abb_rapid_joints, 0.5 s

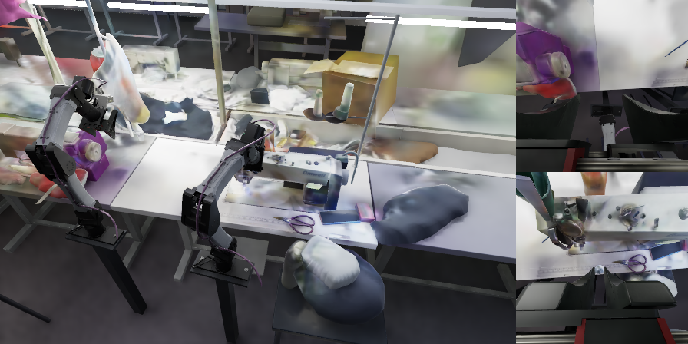R joints -11 69 76 -54 -8 -11, 300 -321 257, 69 0 -72, 4 -100 3, 19. L joints 12 85 110 -87 5 9, 274 329 316, 49 1 -87, 4 -100 0, 87. Camera -550 -563 1044, 71 20 -67, 27 -96 0
T_ROB_R: MoveAbsJ [-11.1,68.6,75.6,-53.5,-7.8,-11.0], vmax, fine, tool0;
T_ROB_R: g_MoveTo 18.6;
T_ROB_L: MoveAbsJ [11.9,84.6,110.4,-86.7,5.1,8.7], vmax, fine, tool0;
T_ROB_L: g_MoveTo 87.0;

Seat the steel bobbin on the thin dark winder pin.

T_ROB_R: MoveAbsJ [-26.1,97.9,113.0,-71.4,-33.9,-34.3], vmax, fine, tool0;
T_ROB_R: g_MoveTo 0.0;
